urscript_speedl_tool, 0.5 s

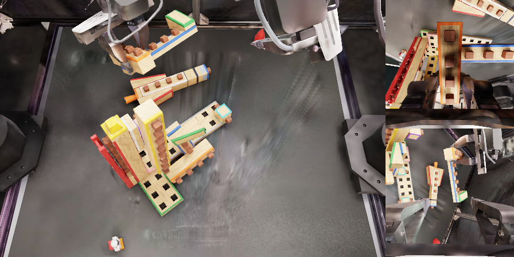R 83 329 317, -64 71 28, -38 -61 69, 59. L -108 489 363, 31 85 -43, 73 8 68, 30. Camera 729, 0 91 41, 100 0 0

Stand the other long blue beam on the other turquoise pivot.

speedl(in_tool([0.028, 0.002, 0.052, 0.01, 0.01, 0.01]), a=5) # right
rq_move(33) # right
speedl(in_tool([-0.192, -0.014, -0.095, 0.13, -0.47, 0.78]), a=5) # left
rq_move(255) # left
